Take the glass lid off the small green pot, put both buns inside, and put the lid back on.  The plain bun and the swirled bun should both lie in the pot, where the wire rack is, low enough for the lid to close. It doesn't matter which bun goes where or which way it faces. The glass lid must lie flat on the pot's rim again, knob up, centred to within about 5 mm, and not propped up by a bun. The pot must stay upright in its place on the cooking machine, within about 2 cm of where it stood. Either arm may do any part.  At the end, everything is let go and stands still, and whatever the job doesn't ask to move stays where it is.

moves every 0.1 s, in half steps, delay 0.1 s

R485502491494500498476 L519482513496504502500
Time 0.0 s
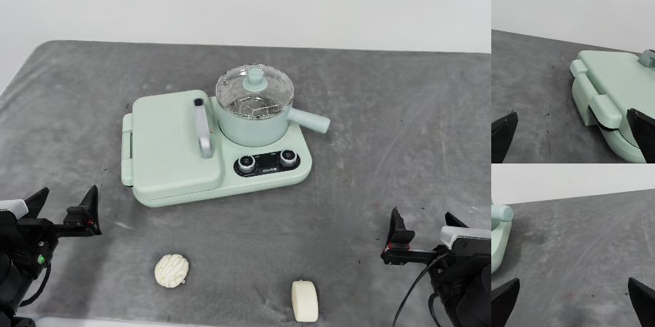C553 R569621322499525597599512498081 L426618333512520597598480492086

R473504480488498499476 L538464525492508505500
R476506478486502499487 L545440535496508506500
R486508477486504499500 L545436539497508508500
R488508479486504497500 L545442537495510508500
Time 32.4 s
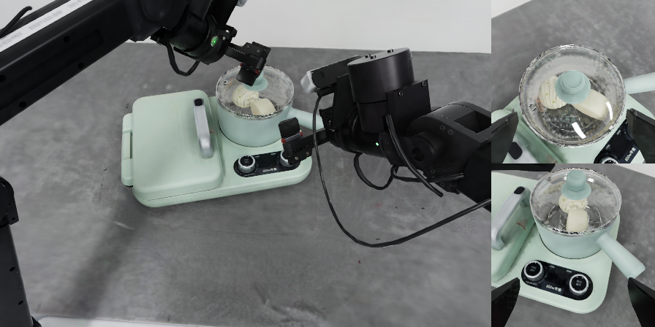C553 R524596350465564568589500546086 L495589379539575554582498443085

done
